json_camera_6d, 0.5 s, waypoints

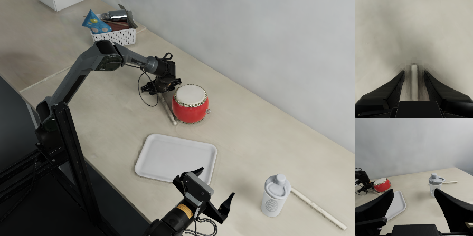R 99 176 1032, 62 -43 66, 75 59 -32, 100. L -77 -111 1602, -19 26 94, 94 -23 26, 47. Camera 1077, 0 -70 -71
{"right": {"position": [0.099, 0.176, 1.032], "rotation": [0.251, -0.687, -0.682, 0.746, 0.586, -0.316], "gripper": 0.100}, "left": {"position": [-0.077, -0.111, 1.602], "rotation": [-0.288, -0.936, 0.203, 0.938, -0.232, 0.257], "gripper": 0.047}}

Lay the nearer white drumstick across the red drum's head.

{"right": {"position": [0.099, 0.176, 1.032], "rotation": [0.251, -0.687, -0.682, 0.746, 0.586, -0.316], "gripper": 0.100}, "left": {"position": [-0.076, -0.110, 1.603], "rotation": [-0.289, -0.935, 0.204, 0.938, -0.234, 0.255], "gripper": 0.003}}
